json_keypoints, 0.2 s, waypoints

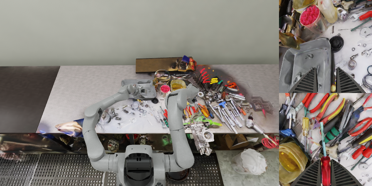R 599 -356 162, 31 8 -95, -78 59 -20, 21. L 664 -30 142, 36 -39 -85, -93 -4 -37, 44. Camera -126 -15 1429, 53 2 -84, 1 -100 -2
{"right": {"points": [562.5, -365.9, 275.9, 615.6, -368.1, 166.3, 583.3, -343.5, 158.0]}, "left": {"points": [621.0, 16.3, 244.4, 634.1, -31.5, 130.5, 693.5, -29.1, 154.3]}}

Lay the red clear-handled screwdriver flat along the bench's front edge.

{"right": {"points": [559.9, -344.6, 280.6, 604.9, -335.3, 169.3, 588.3, -324.9, 165.2]}, "left": {"points": [612.2, 14.4, 264.8, 618.5, -36.4, 151.4, 680.6, -33.4, 172.5]}}
